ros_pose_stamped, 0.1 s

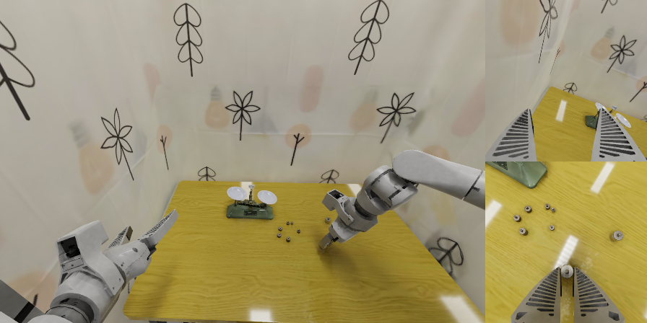R 307 -268 27, 22 12 -97, 48 -88 0, 23. L 222 257 240, 94 0 -34, 12 -94 33, 119. Base. Camera -116 25 643, 84 0 -54, 0 -100 0
right_pose: {position: {x: 0.3075, y: -0.2677, z: 0.0269}, orientation: {x: -0.961, y: -0.244, z: -0.124, w: 0.033}}
right_gripper: {position: 0.0226}
left_pose: {position: {x: 0.2224, y: 0.2569, z: 0.2403}, orientation: {x: 0.805, y: 0.145, z: 0.565, w: 0.102}}
left_gripper: {position: 0.1192}
base: {forward: 0.0000, left: 0.0000, turn_left: 0.000}

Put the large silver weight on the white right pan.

right_pose: {position: {x: 0.3054, y: -0.2687, z: 0.0284}, orientation: {x: -0.961, y: -0.245, z: -0.124, w: 0.032}}
right_gripper: {position: 0.0166}
left_pose: {position: {x: 0.2223, y: 0.2570, z: 0.2403}, orientation: {x: 0.805, y: 0.145, z: 0.565, w: 0.102}}
left_gripper: {position: 0.1190}
